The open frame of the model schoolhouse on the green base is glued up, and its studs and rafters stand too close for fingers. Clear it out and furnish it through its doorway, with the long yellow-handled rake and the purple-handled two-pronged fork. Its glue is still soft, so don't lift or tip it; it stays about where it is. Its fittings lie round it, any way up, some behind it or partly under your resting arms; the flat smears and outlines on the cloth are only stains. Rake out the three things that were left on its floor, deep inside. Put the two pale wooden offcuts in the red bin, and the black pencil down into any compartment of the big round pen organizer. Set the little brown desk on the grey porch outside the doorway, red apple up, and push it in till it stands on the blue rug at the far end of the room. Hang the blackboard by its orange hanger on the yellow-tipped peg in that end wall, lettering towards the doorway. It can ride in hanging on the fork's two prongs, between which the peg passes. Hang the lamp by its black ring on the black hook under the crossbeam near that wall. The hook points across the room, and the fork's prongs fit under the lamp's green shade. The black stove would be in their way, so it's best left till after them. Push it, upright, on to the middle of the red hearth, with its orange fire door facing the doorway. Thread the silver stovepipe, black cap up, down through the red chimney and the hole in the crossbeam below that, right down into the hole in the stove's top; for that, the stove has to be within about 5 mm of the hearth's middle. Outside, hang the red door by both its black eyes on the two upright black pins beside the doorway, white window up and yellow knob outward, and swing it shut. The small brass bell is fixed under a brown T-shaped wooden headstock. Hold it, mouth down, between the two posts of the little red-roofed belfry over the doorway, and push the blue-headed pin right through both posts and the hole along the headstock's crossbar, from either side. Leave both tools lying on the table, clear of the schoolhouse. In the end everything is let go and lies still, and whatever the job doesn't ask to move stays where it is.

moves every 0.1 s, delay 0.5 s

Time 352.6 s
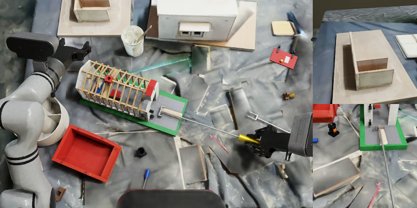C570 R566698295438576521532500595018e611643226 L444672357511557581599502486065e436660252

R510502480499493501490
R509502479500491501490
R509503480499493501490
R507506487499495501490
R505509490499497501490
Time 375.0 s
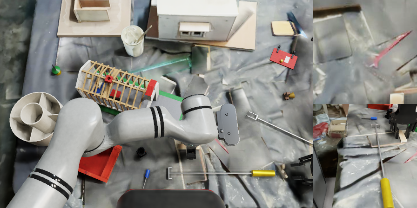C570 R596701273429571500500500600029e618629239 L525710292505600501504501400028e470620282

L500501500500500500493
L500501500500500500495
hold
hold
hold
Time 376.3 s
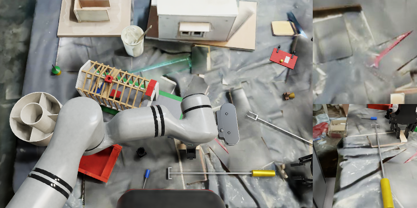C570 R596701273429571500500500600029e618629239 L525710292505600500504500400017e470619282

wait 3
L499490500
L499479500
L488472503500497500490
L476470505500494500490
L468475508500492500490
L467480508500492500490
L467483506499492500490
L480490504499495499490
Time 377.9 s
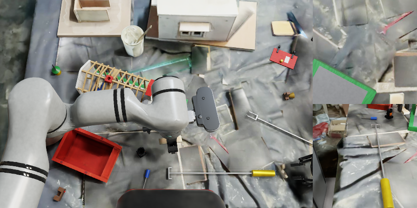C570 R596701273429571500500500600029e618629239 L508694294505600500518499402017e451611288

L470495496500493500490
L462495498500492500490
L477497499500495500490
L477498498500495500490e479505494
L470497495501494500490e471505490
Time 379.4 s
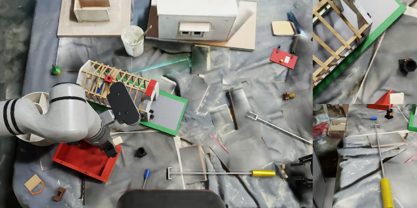C570 R596701273429571500500500600029e618629239 L466688289504600502548500412017e411610278

L482521495500492500490e486518482
L490526496500495500490e493523488
L498524497
L501520499
L500511500
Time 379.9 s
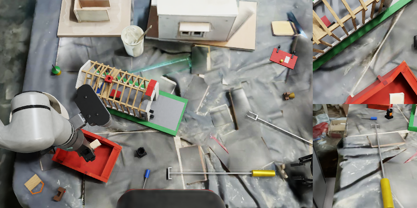C570 R596701273429571500500500600029e618629239 L454689286504600503560500420017e402610270

L500509499
L500510500
L500510500
L500508500
L500508500
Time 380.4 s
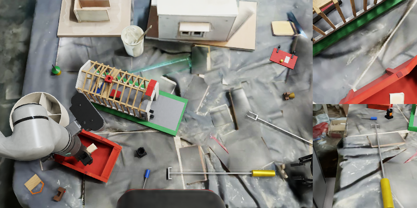C570 R596701273429571500500500600029e618629239 L452700285504600503563500422017e399617266

L500508500
L501508500
L501506500
L500503500
hold
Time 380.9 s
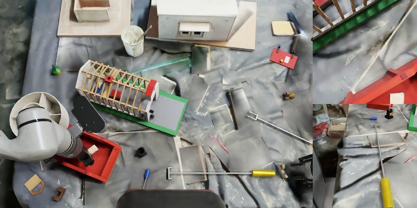C570 R596701273429571500500500600029e618629239 L452704285504600503563500422017e399620265

hold
hold
L500500500500500500514
L500500500500500500513
L500500500500500500510
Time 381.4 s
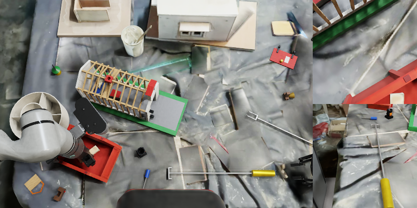C570 R596701273429571500500500600029e618629239 L452706285504600503563500422017e400621265

hold
hold
hold
hold
hold
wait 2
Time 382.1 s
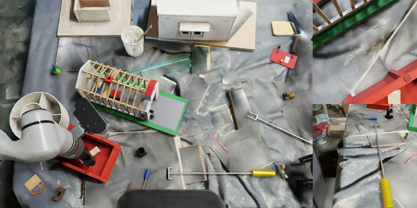C570 R596701273429571500500500600029e618629239 L452706285504600503563500422028e399620265

hold
L500491500
L500482500
L499472501
L499467501
L499465501
L499465501
L499479501
L499493501
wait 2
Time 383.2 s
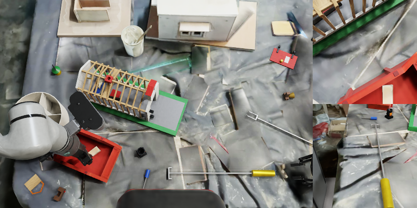C570 R596701273429571500500500600029e618629239 L452693285504600503563500422028e399614266

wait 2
R490502499
R480504499
R473507498
R473507498
R478506498
R483506499
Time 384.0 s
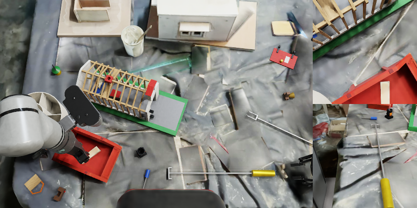C570 R593701274430571500500500600029e617631236 L452687285504600503563500422028e399609267

R486507500
R488507500
R490506499
R492505499
R494506499
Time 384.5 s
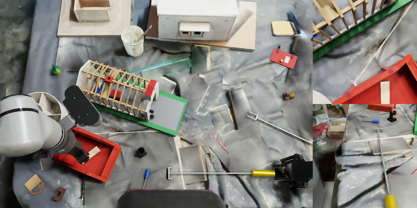C570 R583704273429571500499500600029e616635229 L452687285504600503563500422028e399609267

R495506500
R494506500
R494505499
R496504499
R498502500
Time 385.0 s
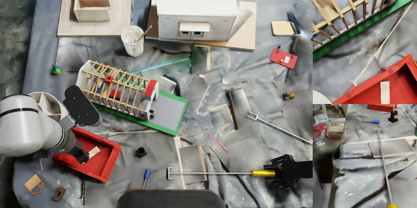C570 R578707273429571500499500600029e614638227 L452687285504600503563500422028e399609267

R499501500
hold
hold
R500501500500500500471
R500501500500500500471
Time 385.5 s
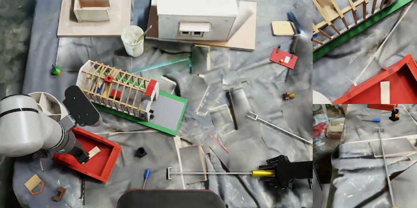C570 R576708273429571500500500600029e613639227 L452687285504600503563500422028e399609267

R500500500500500500483
R500500500500500500484
R500500500500500500484
hold
hold
hold
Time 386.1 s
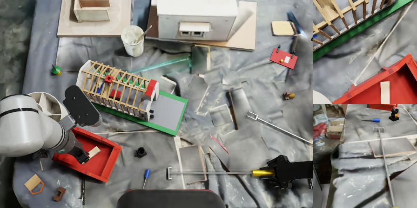C570 R576708273429571500500500600018e614639226 L452687285504600503563500422028e399609267

hold
R500490500
R500481501
R497478513500505499490
R493481524500510499490
R490487531501512499490
R490493529501512498490
R491495526501510499490
R495497514500505500490
R496497512501504499490
R495497513500505499490
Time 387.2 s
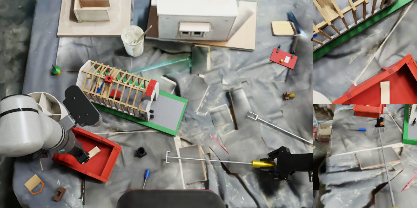C570 R573700281431572508512501599018e614638225 L452687285504600503563500422028e399609267

R495497513500505500490
R496498511501504500490
R497498509501503500490
R498498508500503500490
R497498508500503499490
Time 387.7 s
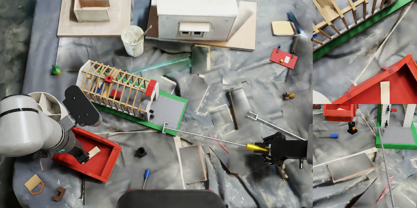C570 R570699290434573517525501597018e613639226 L452687285504600503563500422028e399609267

R497497508
R497498507501502500490
R498499505
hold
hold
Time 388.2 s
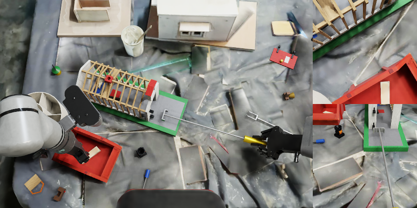C570 R569698295436574521532500595018e613640226 L452687285504600503563500422028e399609267

hold
hold
R492500503
R484501505
R478501507
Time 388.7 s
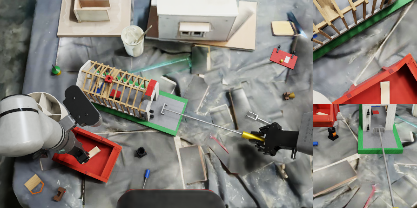C570 R568698297436574523533500594018e612641227 L452687285504600503563500422028e399609267

R478500508
R475499509
R472499509
R468499509
R466500509
R476499507
R475499507
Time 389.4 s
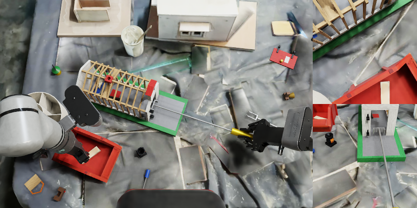C570 R558698300436574523534500594018e610643229 L452687285504600503563500422028e399609267

R469500509
R474498506
R475498507
R470500509
R474498507
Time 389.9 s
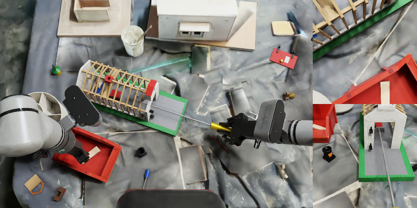C570 R542698305436574523534501594018e606647236 L452687285504600503563500422028e399609267

R476499506
R475500507
R474498507
R485499504
R488500503500499500490
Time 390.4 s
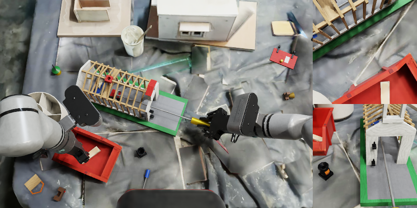C570 R530698308436573523534500594018e601650241 L452687285504600503563500422028e399609267

R488500503
R487499503
R490500503
R491500503
R492500502
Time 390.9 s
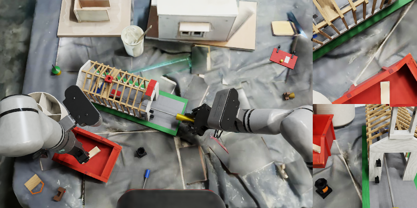C570 R521698310436574522533500594018e596652247 L452687285504600503563500422028e399609267

R492499502
R493500502
R494500502
R496500501
hold
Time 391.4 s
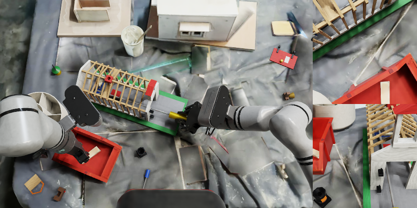C570 R515698312436574522533500594018e594652250 L452687285504600503563500422028e399609267

hold
hold
hold
R500505500
R500510500
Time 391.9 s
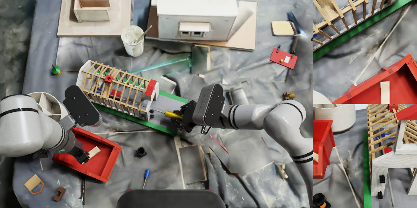C570 R513698312436574522533500594018e592653251 L452687285504600503563500422028e399609267

R501512500
R500512500
R509507497
R519503494
R526502493
R527501493
R528501492
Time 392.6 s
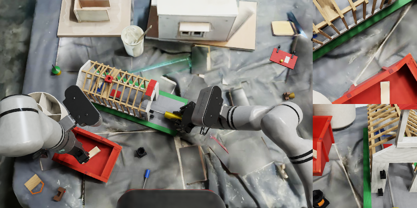C570 R513702313436573522533500594018e592653249 L452687285504600503563500422028e399609267

R528501493
R517501495
R515501496
R516500495
R518501496
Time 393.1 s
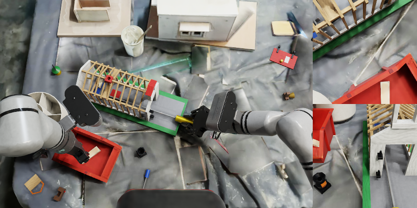C570 R524703309436573522533500595018e596653244 L452687285504600503563500422028e399609267

R511501497
R509501498
R509500497
R510500497
R509501498
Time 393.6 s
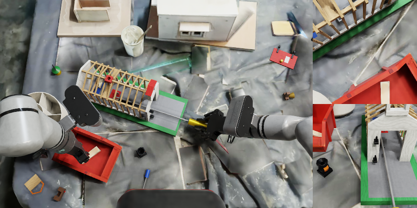C570 R532703307436573522533500595018e600651239 L452687285504600503563500422028e399609267

R509501498
R509500497
R508500498
R504500499
R502500499
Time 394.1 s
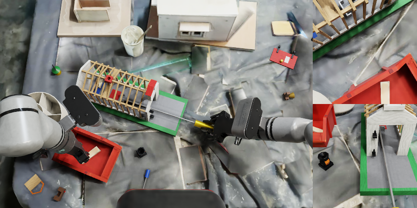C570 R536703306436573522533500594018e602650238 L452687285504600503563500422028e399609267

hold
hold
R504500499
R507500498
R506500498
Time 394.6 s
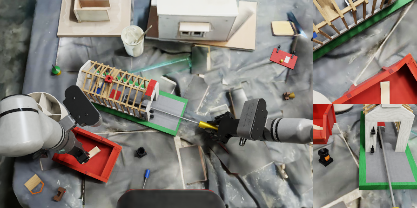C570 R538703306436573522533500594018e603649236 L452687285504600503563500422028e399609267

R506500498
R507499498499501499490
R507500499
R507500499
R508500498
R506500498
R506500498
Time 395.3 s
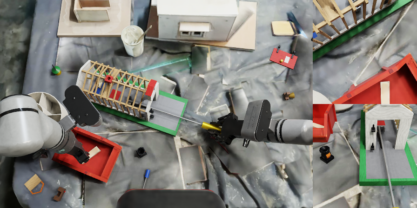C570 R542703305436574522534501594018e604649235 L452687285504600503563500422028e399609267

R507500498
R507500498
R506499498
R507499498500500499490
R506500499
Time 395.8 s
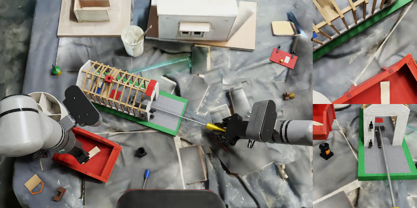C570 R545702304437574522534500594018e605648234 L452687285504600503563500422028e399609267

R506500499
R508500498
R507500498
R506500498
R507501498
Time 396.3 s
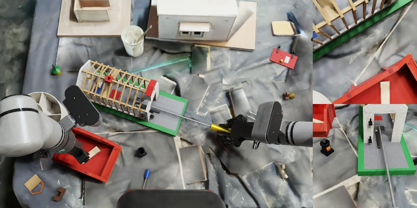C570 R547702303437575522533500594018e606647233 L452687285504600503563500422028e399609267

R506501498
R506500498
R507500498
R507500499
R507500498
